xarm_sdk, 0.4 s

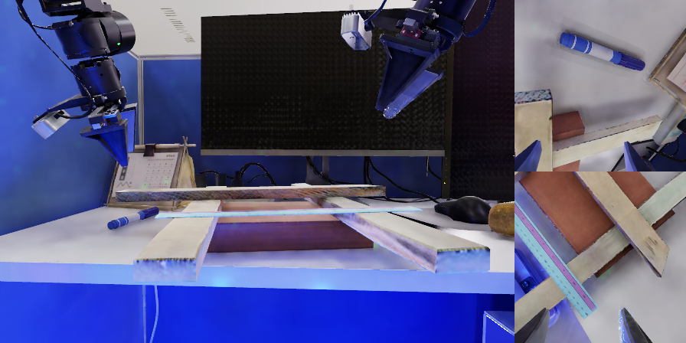R 354 -189 193, 26 39 -88, 82 -58 -1, 48. L 473 197 136, 41 -14 -90, 90 21 38, 57. Camera -24 -12 125, 100 -2 -5, -2 -100 0
right.set_servo_cartesian([354.3, -189.4, 193.2, -179.2, -27.8, 54.5])
right.set_gripper_position(476)
left.set_servo_cartesian([472.7, 197.2, 136.5, 157.1, 12.3, 98.2])
left.set_gripper_position(566)

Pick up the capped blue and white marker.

right.set_servo_cartesian([355.2, -191.8, 191.8, -179.5, -27.1, 54.2])
right.set_gripper_position(470)
left.set_servo_cartesian([488.7, 205.9, 116.8, 164.2, 14.6, 119.3])
left.set_gripper_position(498)
